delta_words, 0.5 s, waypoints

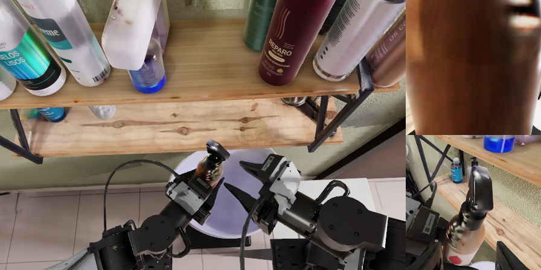R 63 486 120, -77 29 56, 59 0 81, 45. L 17 601 152, 62 15 77, 78 2 -63, 47. Camera 783, 0 93 38, 100 0 0

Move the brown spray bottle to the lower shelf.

R left 1 down 1 away 1 tipaway 0 open 1 L up 2 tipright 1 close 45
